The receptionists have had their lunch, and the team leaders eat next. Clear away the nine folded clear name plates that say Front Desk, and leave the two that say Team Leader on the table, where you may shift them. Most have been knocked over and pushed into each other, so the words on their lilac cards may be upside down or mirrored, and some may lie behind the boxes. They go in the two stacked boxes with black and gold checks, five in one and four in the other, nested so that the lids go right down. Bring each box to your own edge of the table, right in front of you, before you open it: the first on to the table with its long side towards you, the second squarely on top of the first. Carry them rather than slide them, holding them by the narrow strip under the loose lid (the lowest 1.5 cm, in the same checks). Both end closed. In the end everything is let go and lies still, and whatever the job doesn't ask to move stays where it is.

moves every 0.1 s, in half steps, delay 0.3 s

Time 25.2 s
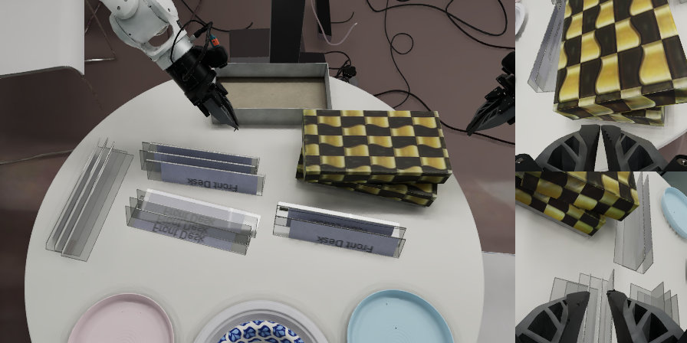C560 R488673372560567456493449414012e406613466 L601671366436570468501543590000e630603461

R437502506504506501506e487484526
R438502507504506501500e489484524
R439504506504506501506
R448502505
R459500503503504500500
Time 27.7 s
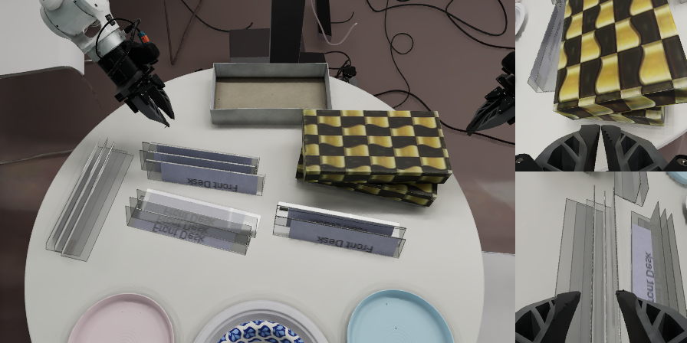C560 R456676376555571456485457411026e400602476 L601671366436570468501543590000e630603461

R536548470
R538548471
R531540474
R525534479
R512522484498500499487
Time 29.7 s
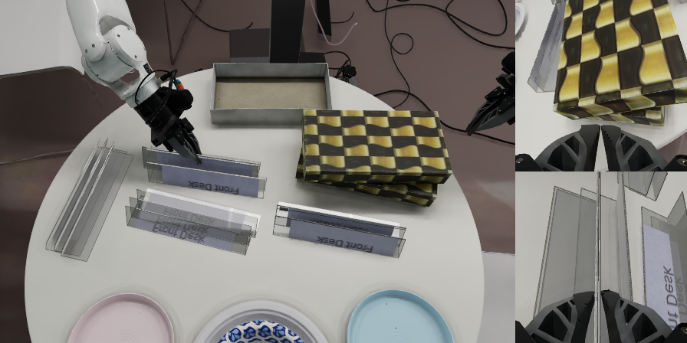C560 R470693364555572457485458411003e411620464 L601671366436570468501543590000e630603461

R511508493
R505514494
R502512497500500500514
R500512503502500501509
R499510504502500501505
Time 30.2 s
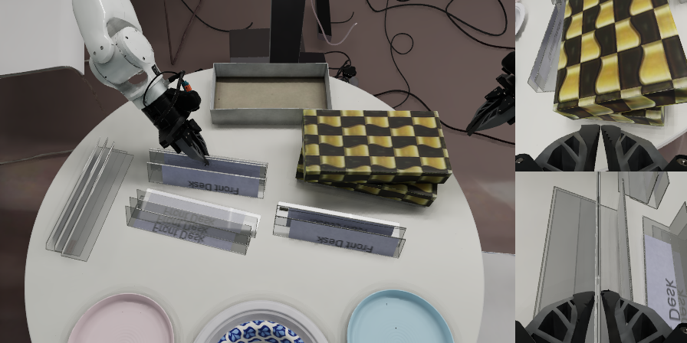C560 R474693363555571457485457411003e412621463 L601671366436570468501543590000e630603461

R502504501
R502504501
R502504501
R497494508
R489484514
R475466521
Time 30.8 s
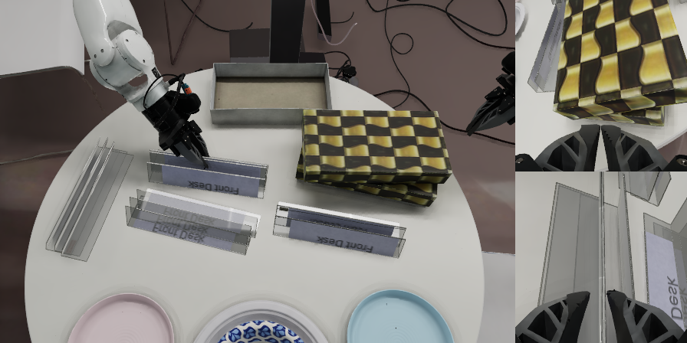C560 R474694362555571457485457411012e412621463 L601671366436570468501543590000e630603461

R467454525
R464458510497500500527
R468466495498500499527
R482480493500500500516
R489488491
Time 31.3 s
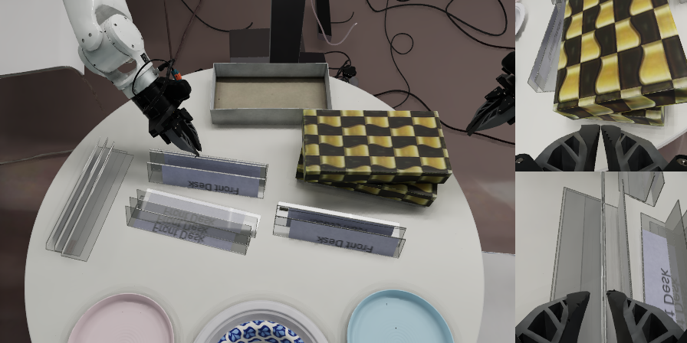C560 R468688367555571457485457411017e408616467 L601671366436570468501543590000e630603461

R497494498e502508504
R497496498e502508504
hold
R503496500
R501496498
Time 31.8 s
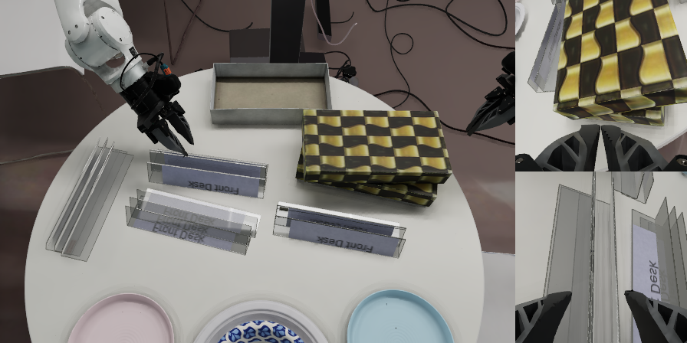C560 R465685366555572457485457411038e406615468 L601671366436570468501543590000e630603461

hold
hold
hold
hold
hold
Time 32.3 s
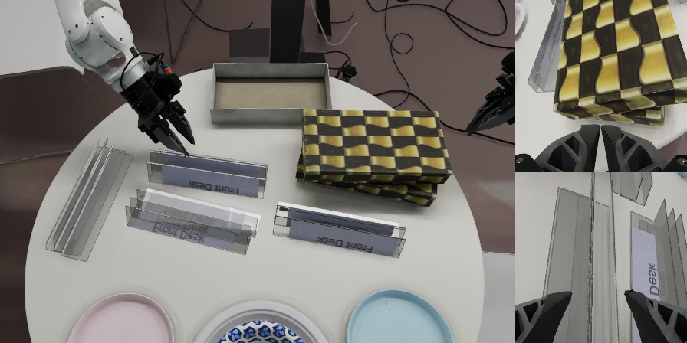C560 R465685366555571456485457411038e406615468 L601671366436570468501543590000e630603461

R480472512
R461444523
R469456514
R495486506
R505500504
hold
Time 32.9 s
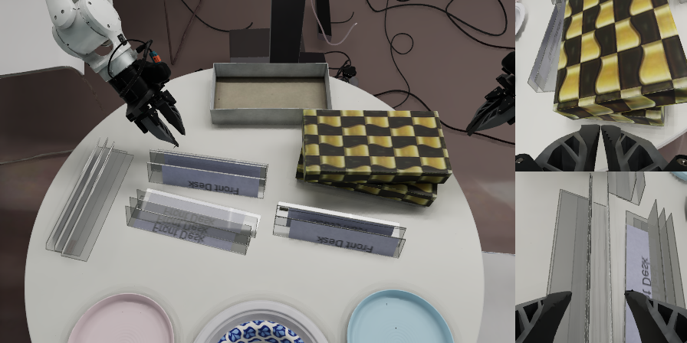C560 R460678368555571456485457411038e404611471 L601671366436570468501543590000e630603461

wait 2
R514520488
R530538478
R540550473501498498505
R535548469500500500505
R534548471
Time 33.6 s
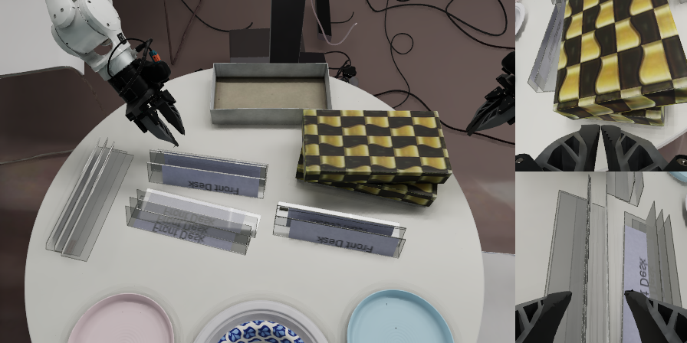C560 R462680368555571457485457411038e404612470 L601671366436570468501543590000e630603461

R535546472
R528540474
R524534476
R512520482500500500486
R504508485500500500486
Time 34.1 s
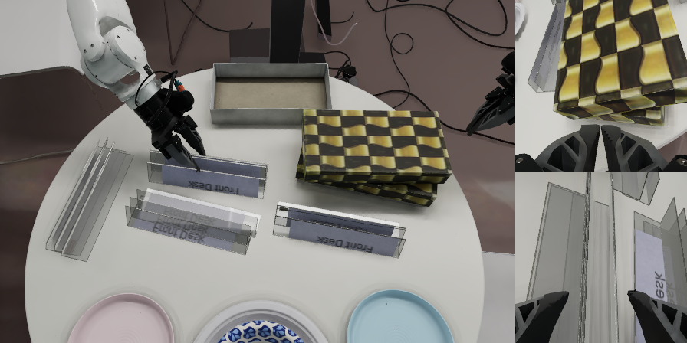C560 R472692361555571457485457411042e412621462 L601671366436570468501543590000e630603461

R497502488500500500478
R500500490500500500485
R499498489500500500483
R499498489500500500490
R499500494500500500489
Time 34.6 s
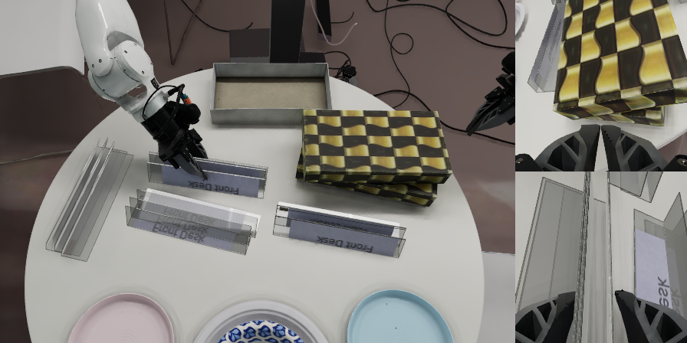C560 R474695357555571457485458411020e417624458 L601671366436570468501543590000e630603461

R501502498500500500494
R501498498500500500495
R500494500500500500495
R500470500
R501448498
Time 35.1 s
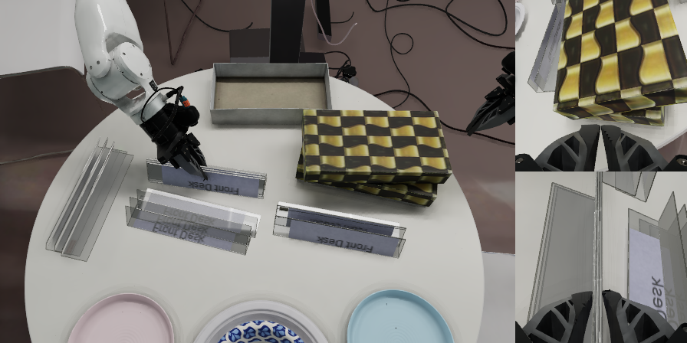C560 R473695355556571457485458411005e417624457 L601671366436570468501543590000e630603461

R501416493
R502400494
R502432491
R505472494e500502503
Re503508502
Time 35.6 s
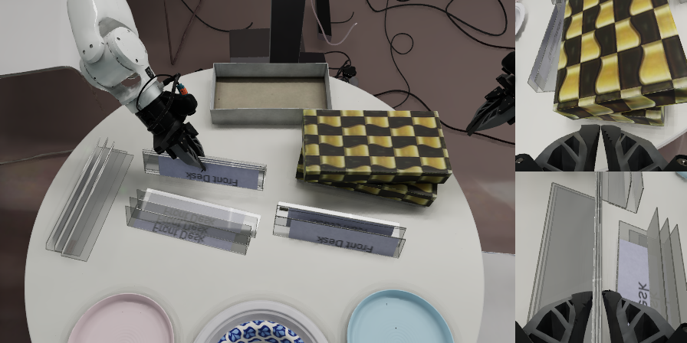C560 R473684356555572458485459410005e414621458 L601671366436570468501543590000e630603461

R504496498
R504496498
R504496498
R504498498
hold
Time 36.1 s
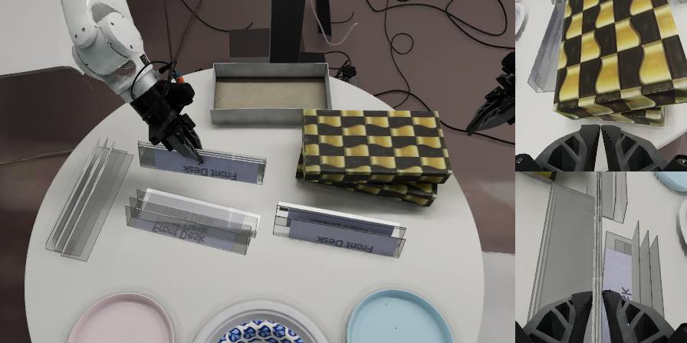C560 R473679355555572457485458411005e413620459 L601671366436570468501543590000e630603461

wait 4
R519468528500498500495
R539438554500494500495
R550420565497492500495
R551424568499492502495
R547438563500492500495
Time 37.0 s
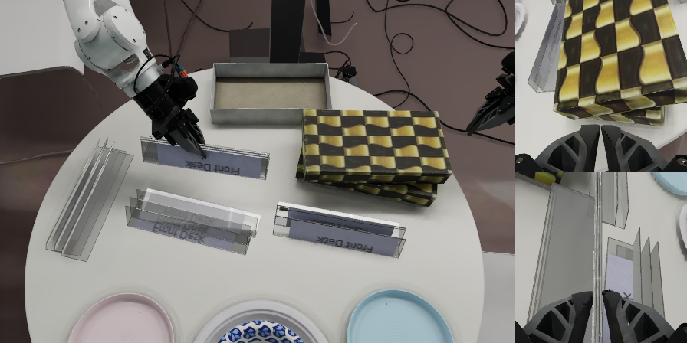C560 R476675359556571457486458410005e412619460 L601671366436570468501543590000e630603461

R542450556500492500495
R537470553500494500495
R539478554500494500495
R539498557502494501495
R539508557500494500495
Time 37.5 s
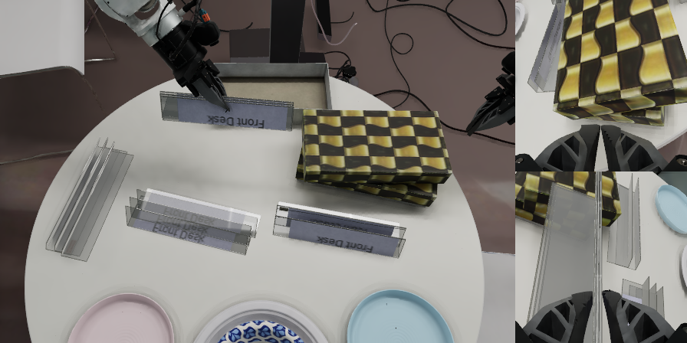C560 R487659373558571460491457410005e406612467 L601671366436570468501543590000e630603461

R538524555
R536534554502494501495e502516517
R535542553502494501495e503520515
R535540549503496500496
R533546549503496500495
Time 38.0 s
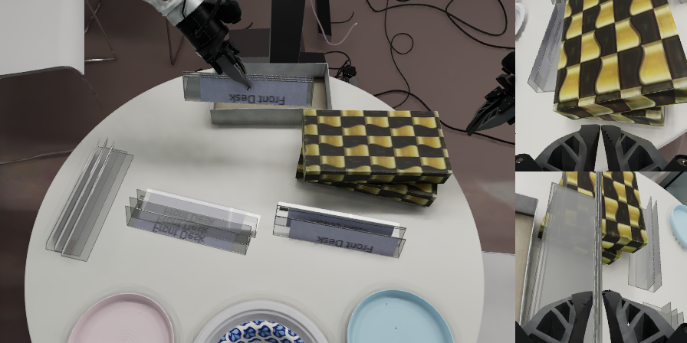C560 R497660386560571462495456410005e404612470 L601671366436570468501543590000e630603461

R533548549503494500495
R529556544
R527558537500496500495
R518564529
R509570520
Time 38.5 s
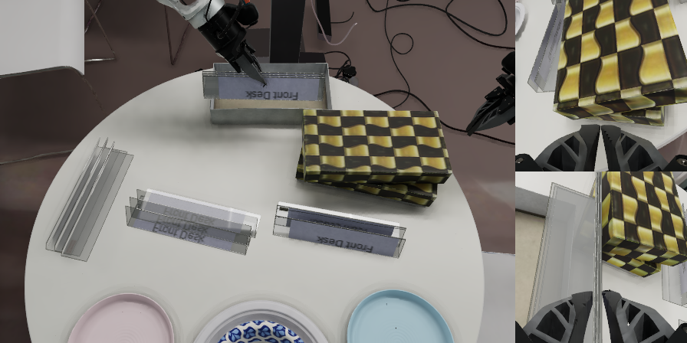C560 R505670397561571464498457410005e405616473 L601671366436570468501543590000e630603461

R501574511
R499574507
R498560506
R499546504
R499530504
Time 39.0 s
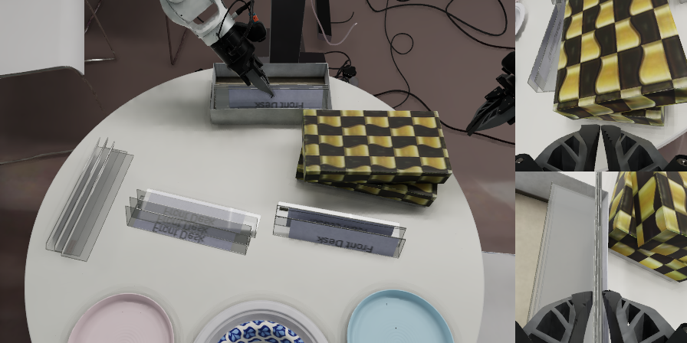C560 R509686401562571465499456410005e408622475 L601671366436570468501543590000e630603461

R499522504
R499512504503498500514
R500508503503498500509
R499504502502500501505e503506505
R498504503
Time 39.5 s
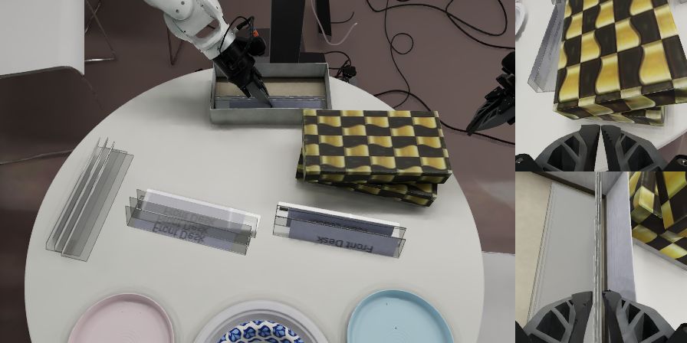C560 R508694402561571465499457410006e410625475 L601671366436570468501543590000e630603461

R499504504
R502502504
R493494509
R484484513
R460462522
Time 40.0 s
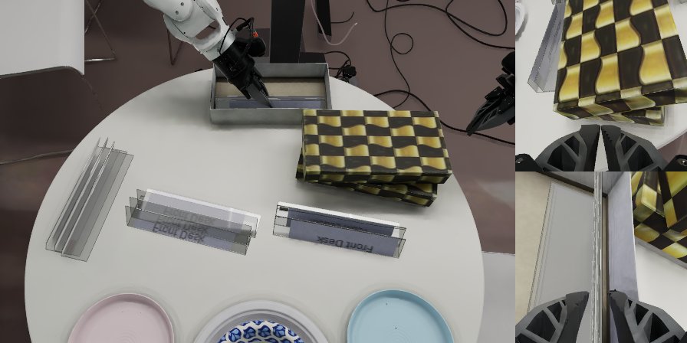C560 R508695402561571466500457410013e410625476 L601671366436570468501543590000e630603461

R446440529
R434426535
R433418539
R459452523
R490488510
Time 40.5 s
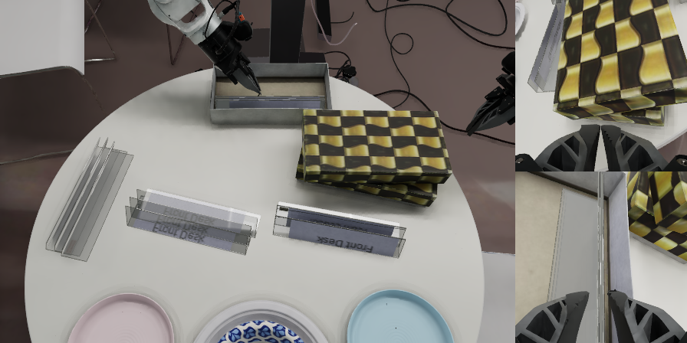C560 R500685407562571466499458409013e404614480 L601671366436570468501543590000e630603461

R502500504
hold
hold
hold
R477500481500490513500
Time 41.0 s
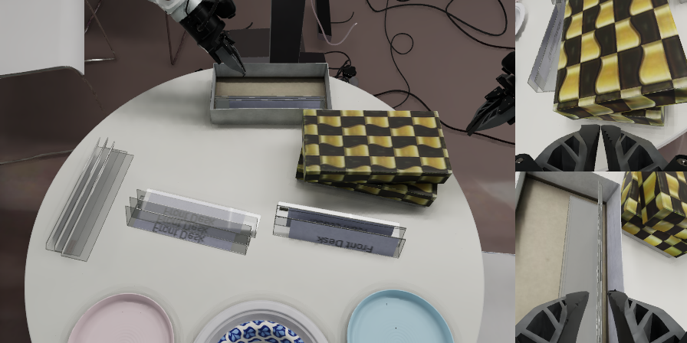C560 R493677411561571466500457410013e398600482 L601671366436570468501543590000e630603461

R456498462501480524500
R448490441497478526500
R449490442497478526500
R446490442499478527505
R448490443499478527505
R448492443499478527500
R450494447500478526500
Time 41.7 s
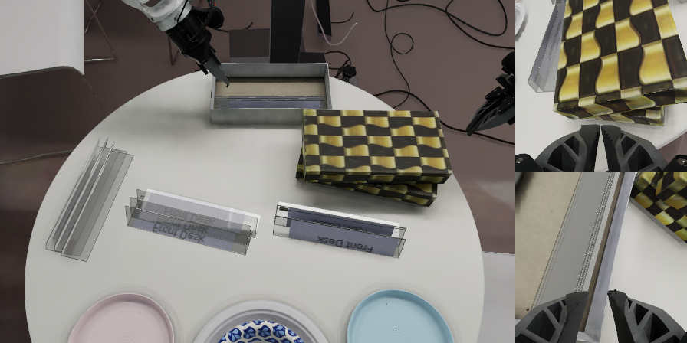C560 R482677403550584479526462411013e400605477 L601671366436570468501543590000e630603461

R448494446500478526500
R450494447502478527500
R450494447500478528500
R450494447499478527500
R449494449502476527505
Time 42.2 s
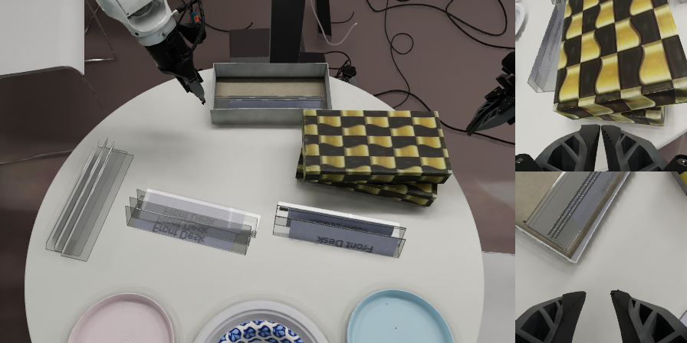C560 R469676390531594488553472420017e406612465 L601671366436570468501543590000e630603461

R450494450502478527505e521474445
R450494450502478527500e517464447
R445494451502476530500
R447494451502478530500
R447494451500478528500
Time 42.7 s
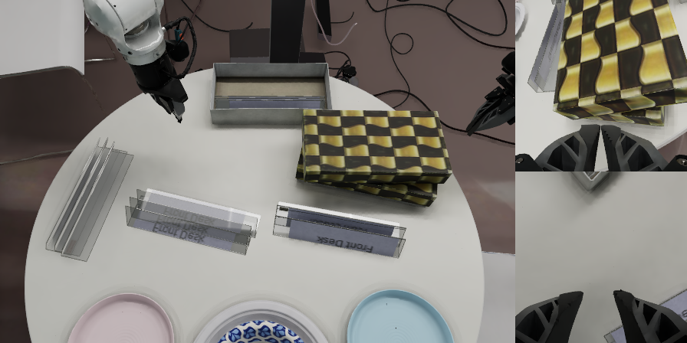C560 R456674378509599493574489434021e413611452 L601671366436570468501543590000e630603461

R445492451500476528500
R446494452502478530500
R446494452502478530505
R446494452500476528505
R448494456500480526500
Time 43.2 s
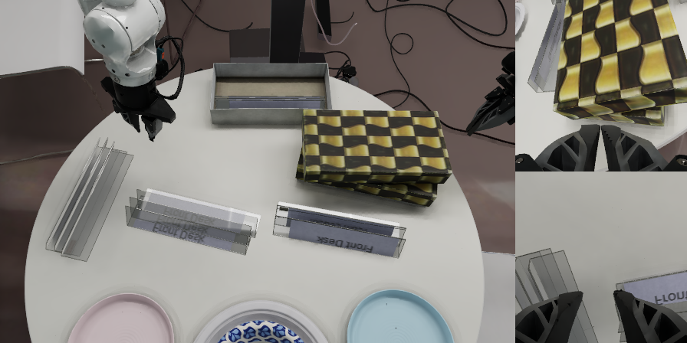C560 R442673366485599494587511452022e418603441 L601671366436570468501543590000e630603461

R460496463501484521500e521470473
R470496471502486517500e517464478
R475492483500492513500
R481496485500494510500
R484498485501492508500
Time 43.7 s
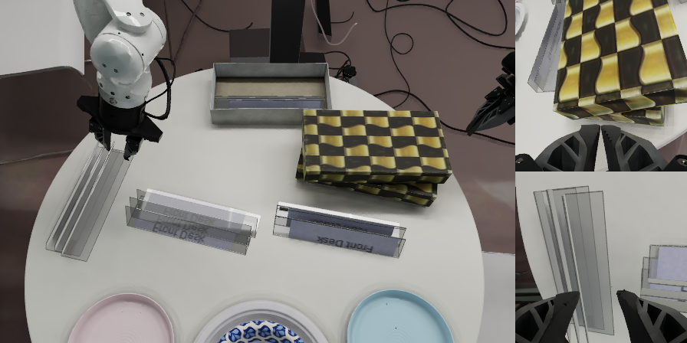C560 R431672355465593490590530469026e424599434 L601671366436570468501543590000e630603461

R484498485501494508500e511474486
R484498488501496508500e510468487
R484492488500494510500
R486496489499494507500
R489498488501494506500
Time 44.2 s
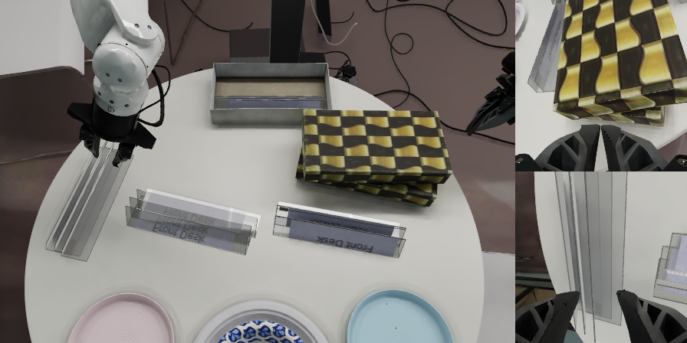C560 R427671351459590488589537475026e426595431 L601671366436570468501543590000e630603461

R487498490501496506500e512476489
R492498494e509476492
R491494495
hold
hold
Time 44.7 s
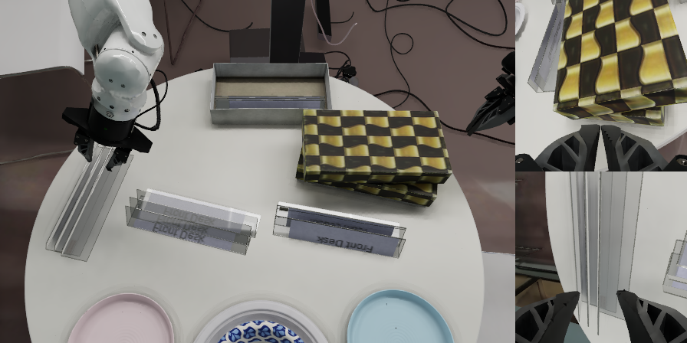C560 R424671349455588486589542480026e428591429 L601671366436570468501543590000e630603461

hold
R487524494
R473550492
R464566497
R464566497
R465562495502500501505
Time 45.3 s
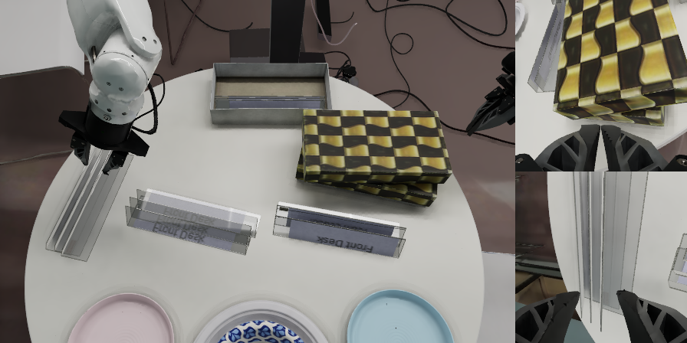C560 R422673347455588485588542479026e430591428 L601671366436570468501543590000e630603461

R466562498502500501505
R471550498502502501496
R477538500502502501495e527514488
R483524502502502501487e517504491
R485514503500500503489
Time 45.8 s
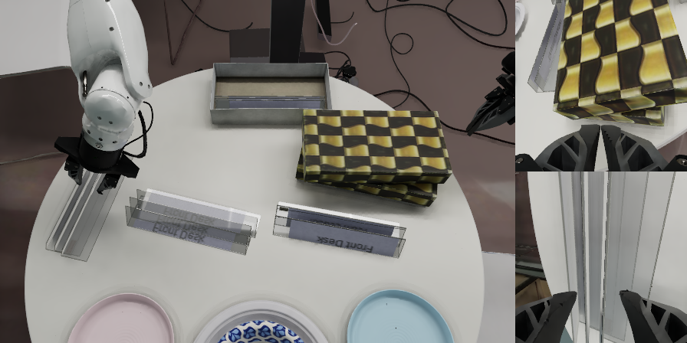C560 R414689345455588485588542480029e434599427 L601671366436570468501543590000e630603461

R486510502499500502486
R488514506500500500491
R489510507501502498488
R492504507501500498492
R495500503
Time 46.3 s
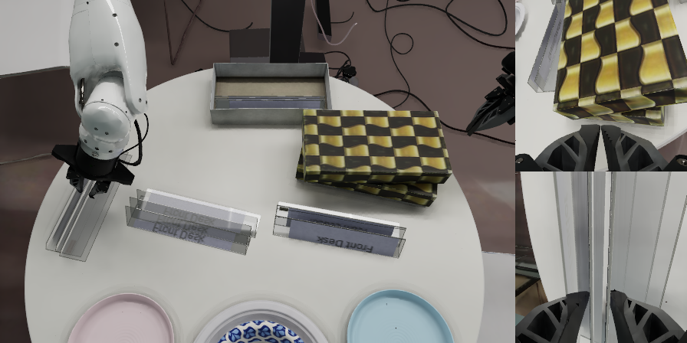C560 R411694345454587485588543480010e438601425 L601671366436570468501543590000e630603461

R498500503
R508478499e498476496
R518456497e492462497
R512420492
R507406498
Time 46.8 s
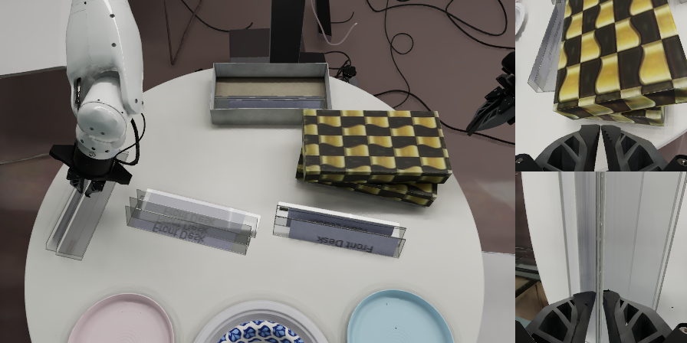C560 R410694346455588486588542480003e437600426 L601671366436570468501543590000e630603461

R505438494
R508478493
hold
hold
hold
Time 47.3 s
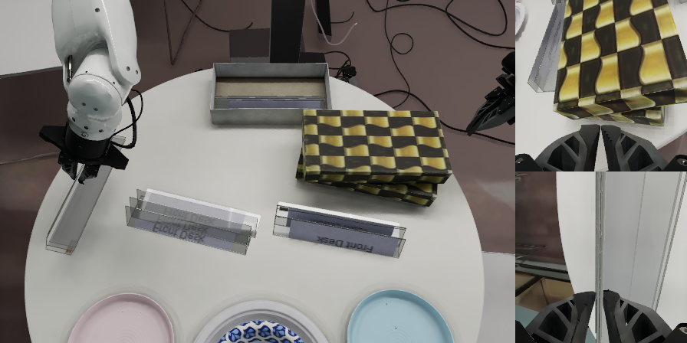C560 R413679345454588486588543480003e432590427 L601671366436570468501543590000e630603461

hold
R527470524500514500497
R552440547500528500497
R569428545498528499497
R565432547498528499497
R556448542500524500497
R550462537500520500497e510456497
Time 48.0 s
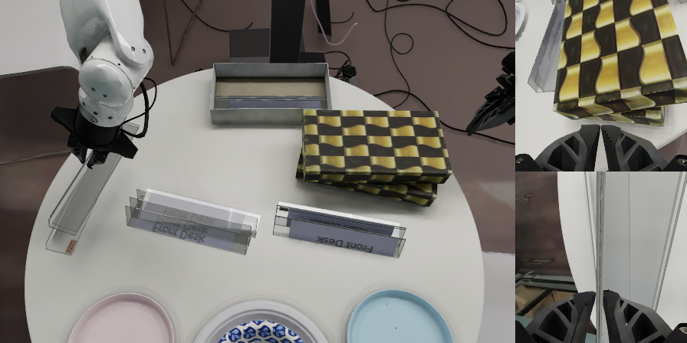C560 R419671352452588493584543468003e431586427 L601671366436570468501543590000e630603461

R551474538500520500497e514454496
R547476540499520502497
R548488543499520502497
R552496544500518500497
R550502543500518503497
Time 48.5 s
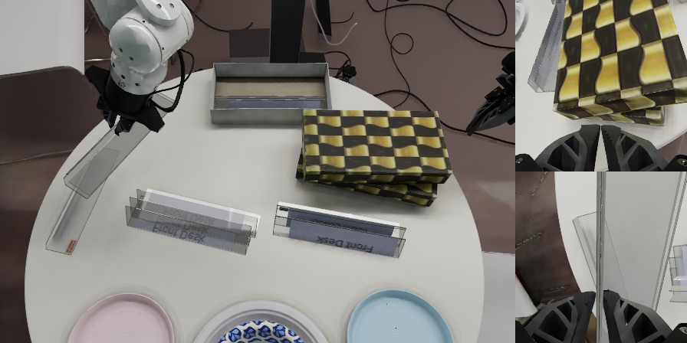C560 R434661363452588503575543450003e432577427 L601671366436570468501543590000e630603461

R549506541500518503497e529472490
R549510544502518501497
R548508543499518502497
R549510544500518500497
R552510544502518501497e533480491
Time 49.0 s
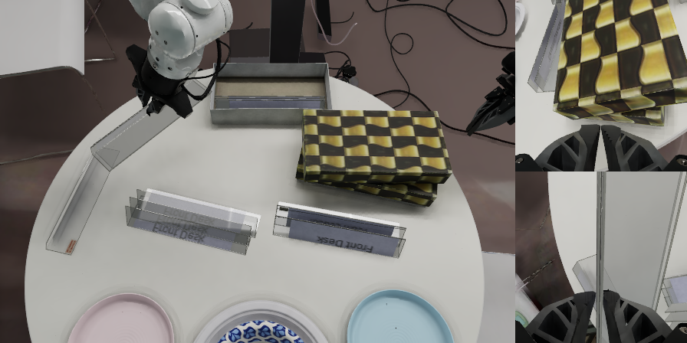C560 R447661375454588512564543437003e437571426 L601671366436570468501543590000e630603461

R550512543500518503497e536478490
R547510540499518502497
R548510543500518500497
R550510543500518500497e531486494
R555514546502518501497e537482491
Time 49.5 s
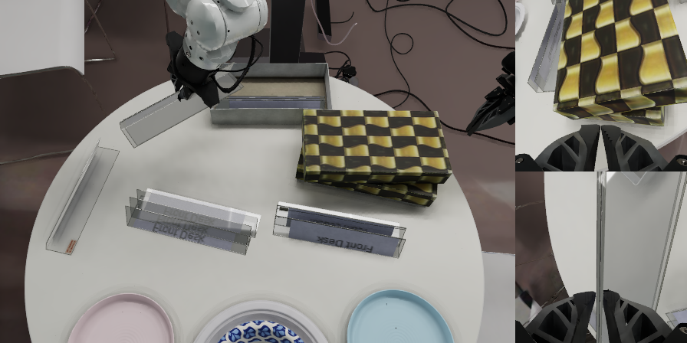C560 R461664386456588520552543426003e443567424 L601671366436570468501543590000e630603461

R546510542500518503497
R548512543500518500497
R552512544500518500497
R554512545500518500497e537486496
R554512545500518500497e539482495
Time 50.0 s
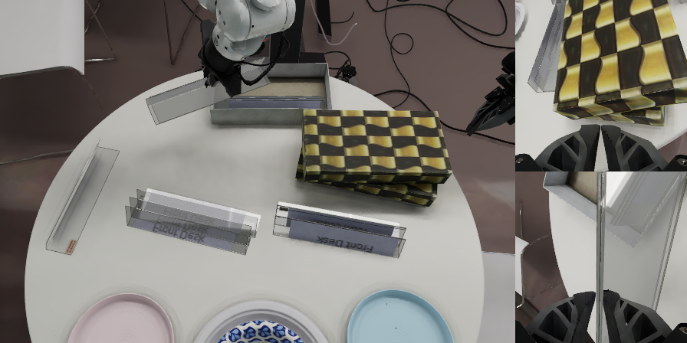C560 R474667397461588528537543418003e450565422 L601671366436570468501543590000e630603461

R544510540499518502497
R548512543500520500497
R554514545500518500497
R555514546500518500497e532498495
R555514546501518498497e534498496
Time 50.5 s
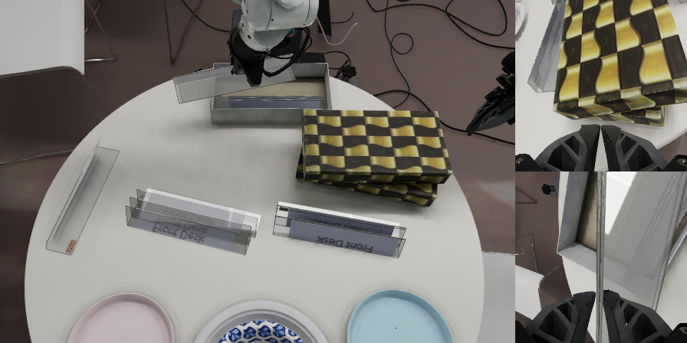C560 R487670409466588534521543412003e456565421 L601671366436570468501543590000e630603461

R544514540500518503497
R543524539502516501497
R546534542501514498497
R533548529501510498497e525528491
R519558521501506498497e532526492
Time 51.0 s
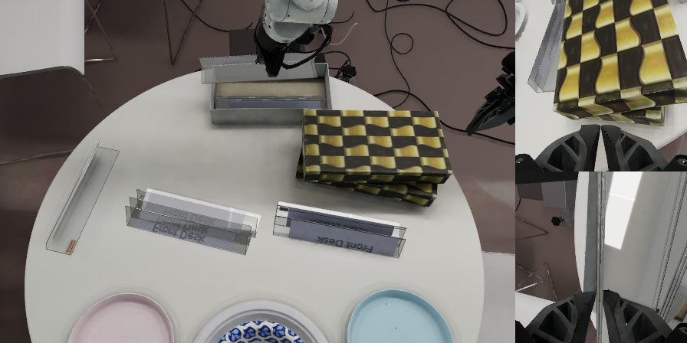C560 R500673420473588540505543410003e461567419 L601671366436570468501543590000e630603461

R502566504
R499570502
R499558502
R497544500e531512499
R498526499e536494500
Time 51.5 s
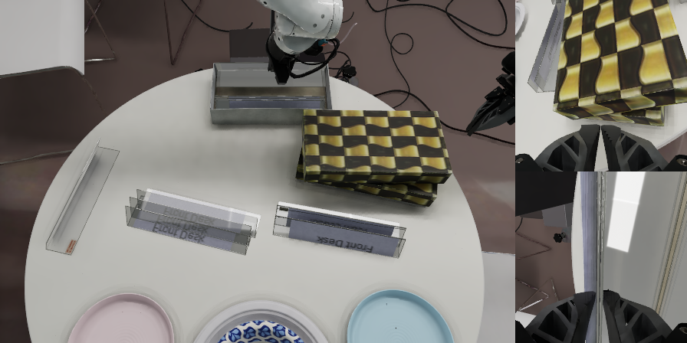C560 R507687425477588542500543410003e466575417 L601671366436570468501543590000e630603461

R493516492
R495508491499500502514
R500504497499500502509
R498502499499500502505
hold
